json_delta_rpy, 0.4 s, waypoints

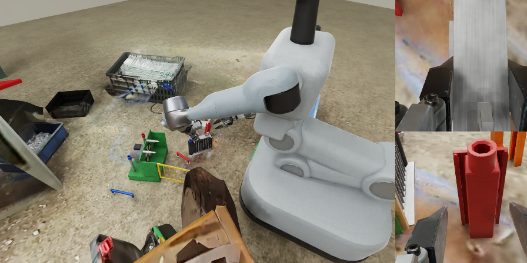R 358 -194 94, 68 61 -40, 67 -74 0, 44. L 382 -21 107, -35 -44 -83, -78 63 0, 29. Camera -36 773 1090, 34 -62 -71, -88 -48 0

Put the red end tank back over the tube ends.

{"right": {"position": {"x": 5.8, "y": -1.3, "z": 1.1}, "rotation": {"roll": -0.2, "pitch": 0.0, "yaw": 0.0}, "grip": 0.43}, "left": {"position": {"x": -7.7, "y": -6.5, "z": 0.1}, "rotation": {"roll": -0.5, "pitch": 0.6, "yaw": -0.6}, "grip": 0.00}}
